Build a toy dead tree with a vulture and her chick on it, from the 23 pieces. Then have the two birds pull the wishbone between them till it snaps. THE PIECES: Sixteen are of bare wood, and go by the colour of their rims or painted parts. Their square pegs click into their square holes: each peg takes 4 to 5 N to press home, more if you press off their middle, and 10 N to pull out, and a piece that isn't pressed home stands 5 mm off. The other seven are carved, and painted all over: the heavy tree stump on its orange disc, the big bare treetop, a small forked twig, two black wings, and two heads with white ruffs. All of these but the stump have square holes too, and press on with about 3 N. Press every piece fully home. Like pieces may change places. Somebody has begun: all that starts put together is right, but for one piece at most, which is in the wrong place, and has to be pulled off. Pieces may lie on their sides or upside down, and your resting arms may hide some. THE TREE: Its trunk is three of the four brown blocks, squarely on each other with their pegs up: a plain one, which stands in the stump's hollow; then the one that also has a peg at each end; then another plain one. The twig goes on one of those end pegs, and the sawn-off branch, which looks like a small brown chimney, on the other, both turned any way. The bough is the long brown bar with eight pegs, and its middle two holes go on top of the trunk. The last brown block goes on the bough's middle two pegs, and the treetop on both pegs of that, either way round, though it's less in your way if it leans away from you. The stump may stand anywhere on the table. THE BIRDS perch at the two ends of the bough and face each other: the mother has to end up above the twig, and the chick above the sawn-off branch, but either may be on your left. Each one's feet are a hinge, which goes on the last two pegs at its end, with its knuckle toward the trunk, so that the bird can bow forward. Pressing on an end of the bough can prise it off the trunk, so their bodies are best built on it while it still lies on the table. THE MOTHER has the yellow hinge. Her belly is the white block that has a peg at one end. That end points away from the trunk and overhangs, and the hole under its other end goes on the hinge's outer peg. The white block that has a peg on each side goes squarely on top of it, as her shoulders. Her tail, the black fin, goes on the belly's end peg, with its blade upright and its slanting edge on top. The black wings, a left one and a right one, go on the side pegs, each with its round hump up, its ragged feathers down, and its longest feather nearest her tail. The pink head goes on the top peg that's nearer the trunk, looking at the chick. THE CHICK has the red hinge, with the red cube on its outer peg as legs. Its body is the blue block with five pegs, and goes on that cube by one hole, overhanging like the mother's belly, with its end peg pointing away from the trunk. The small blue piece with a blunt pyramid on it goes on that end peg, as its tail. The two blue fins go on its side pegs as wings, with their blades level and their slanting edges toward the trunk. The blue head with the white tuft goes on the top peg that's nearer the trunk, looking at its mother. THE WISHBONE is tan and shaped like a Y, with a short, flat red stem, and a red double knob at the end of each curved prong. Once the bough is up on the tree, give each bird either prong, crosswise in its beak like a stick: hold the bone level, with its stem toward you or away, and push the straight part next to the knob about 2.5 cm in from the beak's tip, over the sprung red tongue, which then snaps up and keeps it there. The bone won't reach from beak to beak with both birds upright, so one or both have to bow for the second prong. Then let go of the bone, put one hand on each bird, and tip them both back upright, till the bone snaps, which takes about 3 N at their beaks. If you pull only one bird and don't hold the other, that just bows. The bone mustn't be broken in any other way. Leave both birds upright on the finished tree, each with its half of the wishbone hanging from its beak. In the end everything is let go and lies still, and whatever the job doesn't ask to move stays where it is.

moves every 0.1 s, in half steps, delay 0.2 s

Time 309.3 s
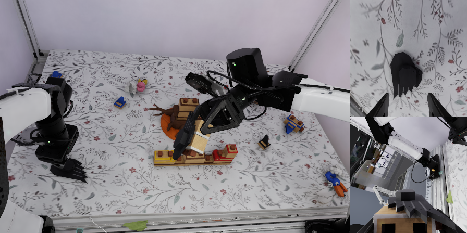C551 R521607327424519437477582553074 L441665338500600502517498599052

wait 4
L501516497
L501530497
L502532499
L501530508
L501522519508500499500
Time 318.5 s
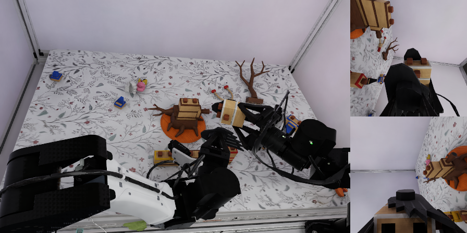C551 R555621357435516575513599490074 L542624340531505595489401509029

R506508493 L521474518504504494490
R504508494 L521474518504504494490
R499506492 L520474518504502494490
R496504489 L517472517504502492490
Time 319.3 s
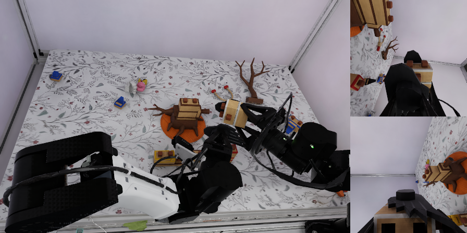C551 R557621357441516579513599490074 L544625342532506594489401510029

R490502489498494501490 L513470517505500492490
R490500489498494501490 L511468517505498492490
R488496491499494503490 L511466517505498492490
R488494491499494503490 L508466516505498490490
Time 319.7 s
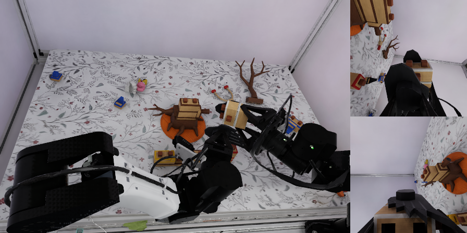C551 R558622357441517579515598490074 L545625342534506594491401510029

R488494490499494504490 L507466514504498488490
R488494490499494504490 L507468514504498488490
R488494491499494504490 L507466514504498488490
R488494491499494504490 L507466514504498488490
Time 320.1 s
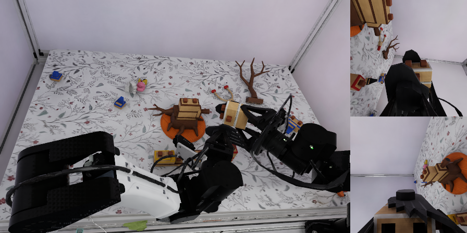C551 R558623357441517579515598490074 L545625342533506594492401509029

R488494491499494504490 L507468514504498488490
R488494491499494504490 L507468514504498488490
R488494491499494504490 L507468512504498488490
R488494490499494504490 L506468511503498486490
R488494490499494504490 L506468511503498486490
R488494490499494504490 L506468511503498486490
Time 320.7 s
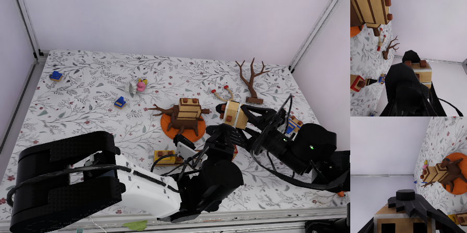C551 R558623357441517579515598490074 L545625343533506594493401509029

R488494490499494504490 L506468511503498486490
R486494490499492504490 L506468511503498486490
R486494490499492504490 L506470511503498486490
R486494490499492504490 L506470511503498486490
R486494490499492504490 L506468511503498486490
R486494490499492504490 L506470511503498486490
R486494490499492504490 L505470509503500486490
R486494490499492504490 L507468512503498486490
R486494490499492504490 L508468516502498487490
R486494490499492504490 L509468520502496487490
R486494490499492504490 L511468524502496487490
R486494490499492504490 L510470522503496484490
R486494490499492504490 L509470520503498484490
R485494488499492504490 L508470516503498484490
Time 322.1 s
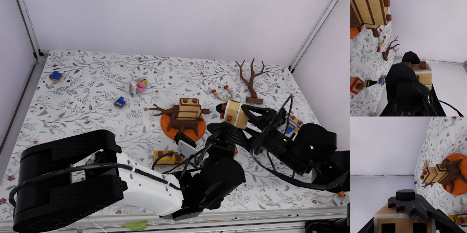C551 R558623357442517580515598490074 L546625344532507594494401509029

R485494488499490504490 L507470514503498484490
R485494488499490504490 L507470514503498484490
R485494488499490504490 L507470514503500484490
R483494489499490504490 L507470514503500484490
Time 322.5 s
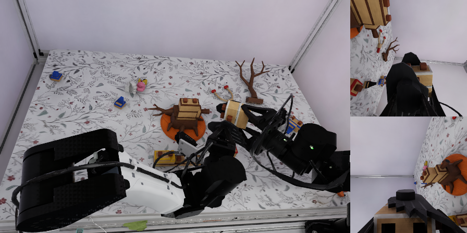C551 R558623357442517580515598490074 L546625345532507595493401509030

R483494489499490504490 L507470514503500484490
R483494489499490504490 L507470512503498484490
R485494488499490504490 L507470512503498484490
R485494488499490504490 L507468512503498484490
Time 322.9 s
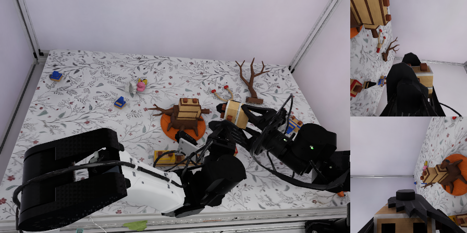C551 R559623357442517580515598490074 L546625346532507595493401509030

R483494489499490504490 L506468511503498484490
R483494489499490504490 L506468511503498484490
R483494489499490504490 L506468511503498484490
R483496489499490504490 L506470511503500484490
R483496489499490504490 L507470512503500486490
R483496489499490504490 L507470512503500484490
R485496488499490504490 L507470512503498484490
R485496488499490504490 L507468512503498484490
R483496489499490504490 L507470512503498484490
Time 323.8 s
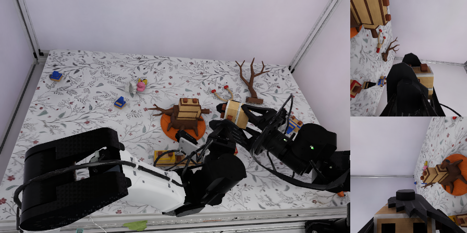C551 R559622357442517580515598490074 L546625346532507595493401509029

R483496489499490504490 L509468512503498484490
R483496489499490504490 L507470514503498486490
R483496489499490504490 L507468514503498486490
R483496489499490504490 L507468512503500484490
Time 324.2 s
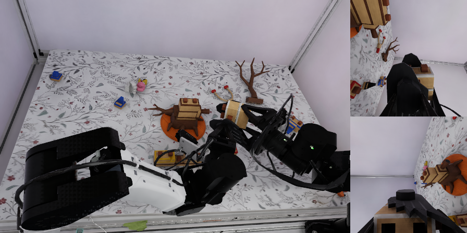C551 R559622357442517580515598490074 L547625347532507595493401509030

R483496489499490504490 L506468511503500484490
R483496489499490504490 L505468509503500484490
R483496489499490504490 L505468509503498486490
R485496488499492504490 L505468509503498486490
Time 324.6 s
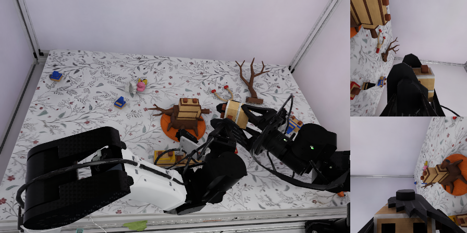C551 R558622357442517580515598490074 L547625347532507595493401509029

R485496488499492504490 L505468509503498484490
R486496490499492504490 L505470509503500484490
R486496490499492504490 L507468508503500484490
R486496492499492504490 L507468508503500486490
R486496492499492504490 L505468509503498486490
R486496492499492504490 L505468507503498484490
R486496490499492503490 L505468507503500484490
R486496492499492503490 L505468507503500484490
R486496492499492503490 L507470506503500486490
R486496492499492503490 L505470507503498486490
R486496492499492503490 L505470507503498486490
R486496492499492503490 L505470507503498486490
R486496492499492503490 L505468496503500486490
R486496492499492503490 L505466490503500486490
R486496492499492503490 L506468487503500486490
R486496492499492503490 L506466487503500486490
R486496492499492503490 L504466488503500486490
R489496493499492503490 L507464489503500486490
R489496493499494503490 L507464489503500486490
R489496493499494503490 L506464493503500486490
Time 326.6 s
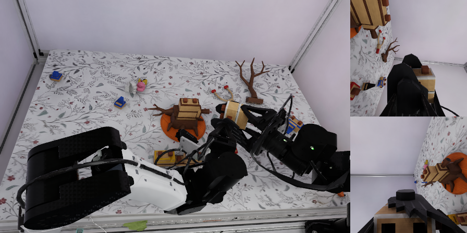C551 R558622357441517579515598490074 L547625347531507595493401509029

R490496495499494503490 L506464498503500486490
R490496495499494503490 L506464500503500486490
R490496495499494503490 L506464500503500486490
R490496495499494503490 L507464502503500484490
R490496495499494503490 L507464502503500484490
R490496495499494503490 L507464502503500484490
R490496495499494503490 L507464502503500484490
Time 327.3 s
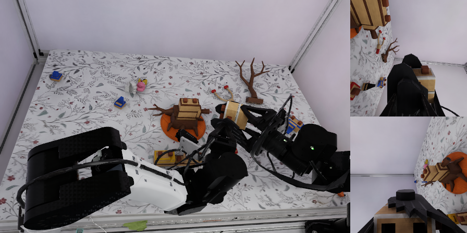C551 R558622356441517579515598490074 L547625347530507595493401509029

R490496495499494503490 L508464504503500484490
R490496495499494503490 L508464504503500484490
R490496495499494503490 L508464504503500484490
R490496495499494503490 L506466504503500484490
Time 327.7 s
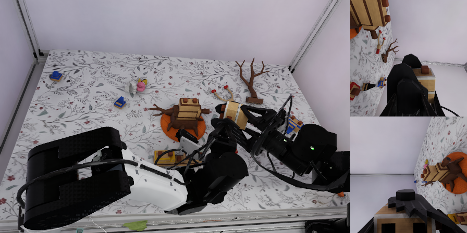C551 R558622356441517579515598490074 L547625347530507595494401509029

R490496495499494503490 L506464504505500483490
R490496495499494503490 L506464504505500483490
R490496495499494503490 L506464504505500483490
R490496495499494503490 L506464504505500483490
R490496495499494503490 L506466504505500483490
R490496495499494503490 L507464506505500483490
R490496495499496503490 L507466506505500483490
R490496495 L507464506504500482490
R490496495 L508466510504500482490
R490496495 L509466512504500482490
R492496496 L509466512505500483490
R492496496 L508466510505500483490
R490496495 L507466508505500483490
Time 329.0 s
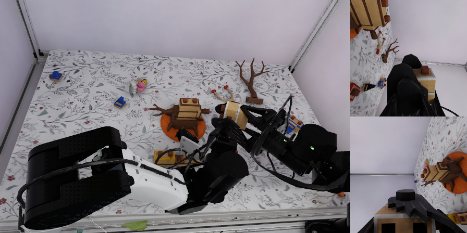C551 R558622356441517579515598490074 L547625348530507595494401509029

R492496495 L507464508504500482490
R492496495 L507464508504500482490
R490496495 L507466508504500482490
R490496495 L507466508505500483490
R492496495 L507466508505500483490
R490496495 L507466508505500483490
R490496495 L507466508504500482490
R490496495 L507466508504500482490
R490496495 L507466508504500482490
R490496495 L507466506505500483490
R490496495499494503490 L506466498503500484490
R490496495 L505466490503500484490
R490496495 L503466484502500482490
R490496495 L503466486502500482490
R490496495 L503466486502500482490
R492496496 L503466490502500482490
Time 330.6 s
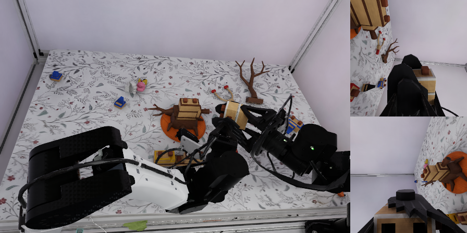C551 R558622356441517579514598490074 L547625348530507595494401509029

R492496496 L502468495502500482490
R492496496 L503468497502500482490
R493496498 L505468496502502482490
R493496498 L506468498502502482490
R492496496 L504468499502502482490
R492496496 L504468501502500482490
R493496498 L504466501502500482490
R493496498 L504466501502500482490
R493496498 L504468501502500482490
R492496496 L505466502502500482490
R493496498 L505466502502500482490
R493496498 L505468502502500482490
R493496498 L505468502502500482490
R493496498 L505468502502500482490
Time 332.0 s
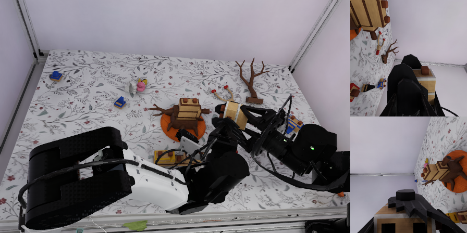C551 R557622356440517578514598489074 L547625348529507595494401509029

R492496496 L505468502502500482490
R493496498 L506466504502500482490
R493496498 L506468504502500482490
R492496496 L506468504502500482490
R492496496 L507468506502500482490
R493496498 L507468508502500482490
R493496498 L508466510502500482490
R493496498 L508468510502500482490
R492496496 L508468510502500482490
R492498496 L507468508502500482490
R492496496 L507468508502500482490
R492498496 L507468508502500482490
R492498496 L507468508502500482490
R492498496 L507468508502500482490
R492498496 L507468508502500482490
R492498496 L507468508502500482490
R492498496 L507468508502500482490
R492498496 L507468508502500482490
R492498496 L507468508502500482490
R492498496 L507468508502500482490
R492496496 L506468500502502482490
R492498496 L505468492502502482490
R492498496 L503468486502500482490
R492498496 L502468487502500482490
R492498496 L502468487502500482490
R495498498 L504470492502500482490
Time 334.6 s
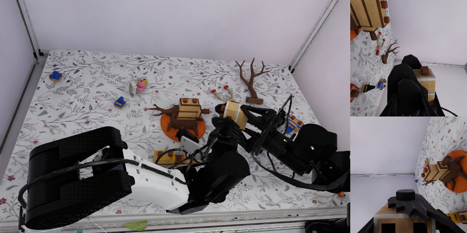C551 R557622356440517578513599489074 L547625348529507596494401509029

R495498498 L503470497502500482490
R495498498 L503470497502502482490
R495498498 L504470499502502482490
R495498498 L504470499502502482490
R495498498 L504470501502500482490
R495498498 L503470501502500482490
R495498498 L503470501502500482490
R495498498 L503468501502500482490
R495498498 L503470501502500482490
R495498498 L505470502502500482490
R495498498 L505470502502500482490
R495498498 L505470502502500482490
R495498498 L503470503502500482490
R496498499 L505470502502500482490
R495498498 L506470504502500482490
R495498498 L506470504502500482490
R495498498 L506470504502500482490
R496498499 L506470504502500482490
R495498498 L507470506502500482490
R495498498 L507470508502500482490
R495498498 L508470510502500482490
R495498498 L508470510502500482490
R495498498 L508470510502500482490
R495498498 L508470510502502482490
R495498498 L508470510502502482490
R495498498 L508470510502502482490
R495498498 L508470510502502482490
R495498498 L508470510502502482490
R495498498 L508470510502502482490
R495500498 L508470510502502482490
R495500498 L508472510502502482490
R495500498 L508472510502502482490
R495500498 L508472510502502482490
R495500498 L508470510502502482490
R495500498 L504486501501502491490
R495500498 L501500491500502500490
R495500498 L491502493
R495500498 L482502496
R495500498 L470504500
R495500498 L459506504
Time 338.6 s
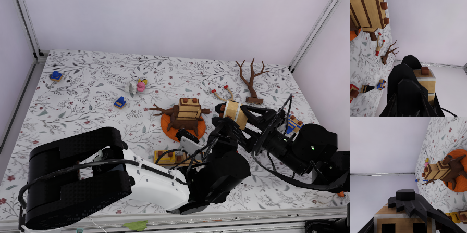C551 R557622356439516578513599489074 L546624348528506596494401509030

L452508509
R501498504 L448510515
R505498507 L459512511
R508498510503506497490 L463514505500500506490
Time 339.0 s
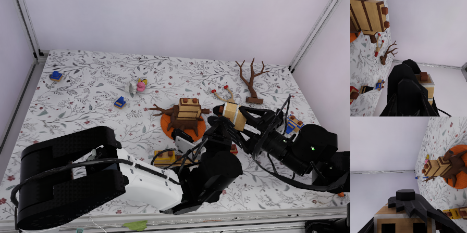C551 R556622355437517576513599489074 L543624348528505596491401508030

R509500512503508497490 L468514501498500507490
R510500511503508497490 L470516500499500509490
R511500513503508497490 L473508497499500504490
R513500512503508497490 L476502494500500500490
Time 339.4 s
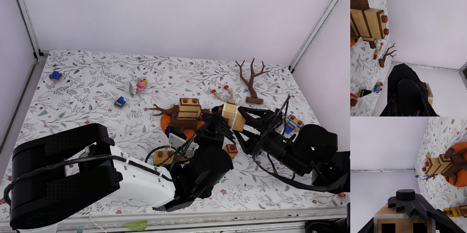C551 R555622354435516575513599489074 L539624350528505596489401508030

R513500512501510497490 L483496487499500498490
R513500512502510499490 L487492483500502494490
R513502512500510500490 L491494482
R513504512500508500490 L491498482
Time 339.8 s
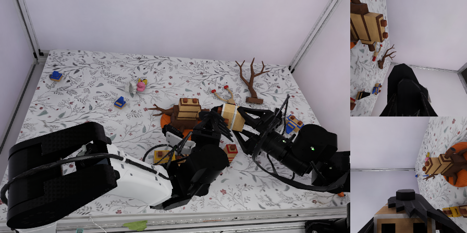C551 R555622354435516574513599490074 L537623351527504596487401507030

R513504512500508500490 L491504482
R510504509500506500490 L491508482
R509504507 L491508482498502505490
R508504505 L491510482498502507490
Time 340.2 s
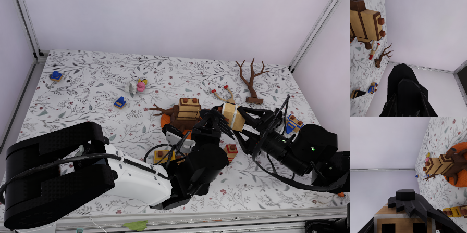C551 R555621354436516575513599490074 L537622351527502596483402507030

R506504504 L493510486498502507490
R505504502 L498512488498502507490
R505504502 L501514491498502507490
R503504503 L502512493498502507490
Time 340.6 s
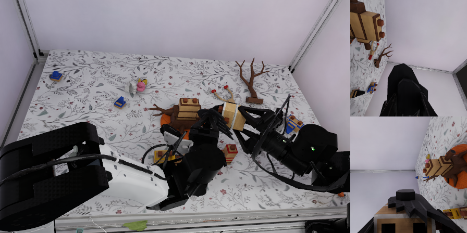C551 R555621354437516576513599490074 L536621351527502596483402507030

R503504501 L499508498
R503504501 L500504500
R502506499
R502506499
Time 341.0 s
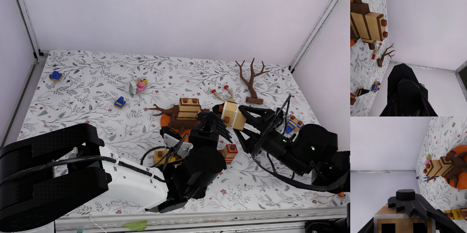C551 R555621355437516576513599490074 L536623349528504596486401508030

R502506499
R502506499
hold
hold
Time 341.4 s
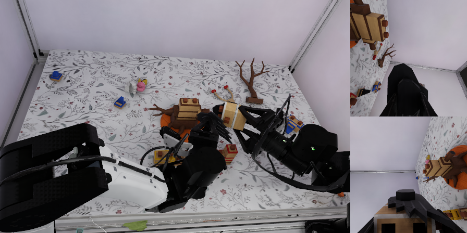C551 R556622355437516576513599490074 L536623349528504596486401508030

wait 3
L497498486
L494496472
L487496447499500503490
L480500433498498507490
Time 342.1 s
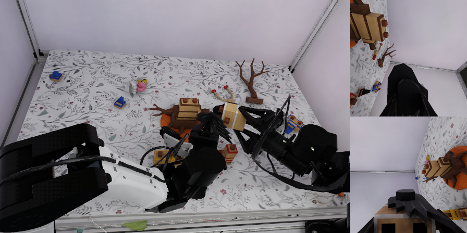C551 R556622355437516576513599490074 L536623349529504596486401508029

L479504461494494524490
L482510496490492538490
L481516530484490549490
L485512546481492554490
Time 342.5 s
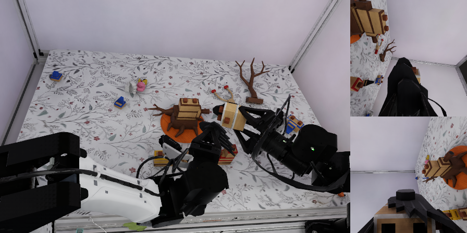C551 R556622355437516576513599490074 L535621339531505595491401509029

L481510552478494555490
L476516549474498556490
L465526545470498558490
L457532539468500559490
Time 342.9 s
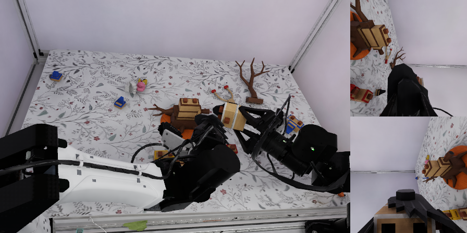C551 R556622355437516576513599490074 L534620345525518595512402516029

L446538533466500557490
L439542526463500556490
L433548520462500554490
L427552516459498551490
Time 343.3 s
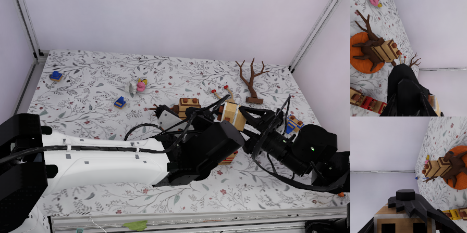C551 R556622355437516576513599490074 L528622352517536592535411529029

L422562509457498550490
L419568504456496548490
L416576499453496547490
L415584495453494547490
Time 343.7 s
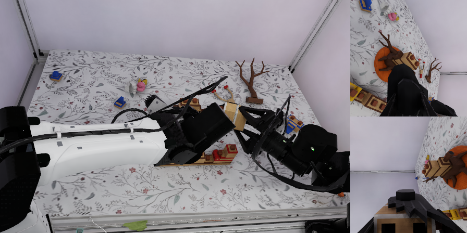C551 R556622355437516576513599490074 L518627355506554584552426544029

L438568495462496537490
L439568490463496533490
L438566487462494531490
L445556490468494524490
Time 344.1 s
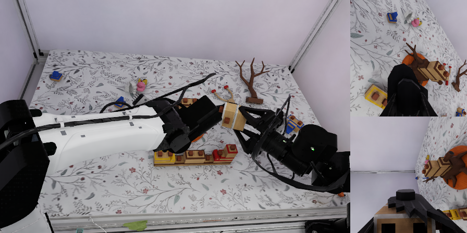C551 R556622355437516576513599490074 L508636355493569572562447557029

L438562487465492528490
L436566481462492529490
L443558483467492525490
L434564477463490526490
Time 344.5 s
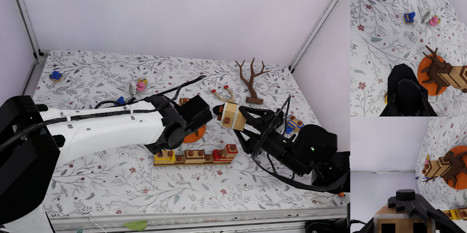C551 R556622355437516576513599490074 L500643354485578561566462565029

L432566472460490525490
L437560472464490524490
L438576470464490524490
L441584466466492523490
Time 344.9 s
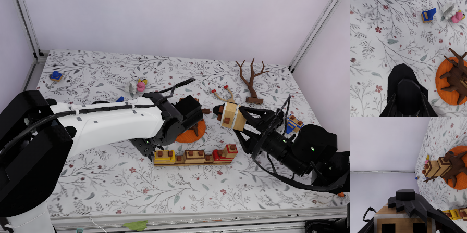C551 R556622355437516576513599490074 L493650352476584549565477572029

L448582468470492522490
L459578475476494517490
L470568483485496512490
L479560489490496508490
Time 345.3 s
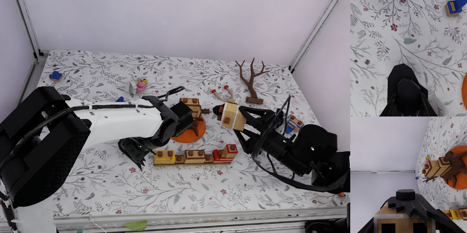C551 R556622355437516576513599490074 L487659349469588537564491576029

L485554493492496507490
L489548498494496507490
L488544496496498506490
L487540494496498508490
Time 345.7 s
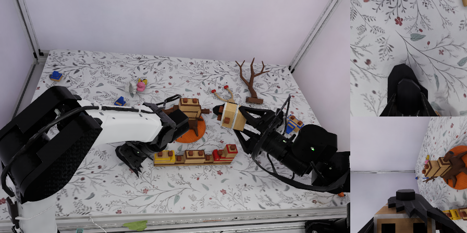C551 R556622355437516576513599490074 L486666347467588534564495576029

L485536493495498508490
L487536494495496508490
L485536495495496508490
L483534494495496508490
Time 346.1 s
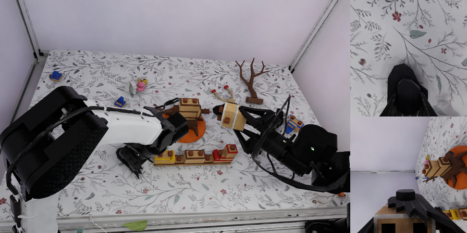C551 R556622355437516576513599490074 L486669348468588534565494576029

L482530492495496508490
L482524492495496508490
L484522491495498508490
L481522490495496508490
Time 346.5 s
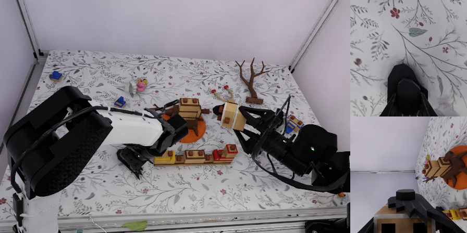C551 R556622355437516576513599490074 L486671348468588534565494576029

L481522490493496509490
L482518492495496508490
L487510494496498506490
L490502495
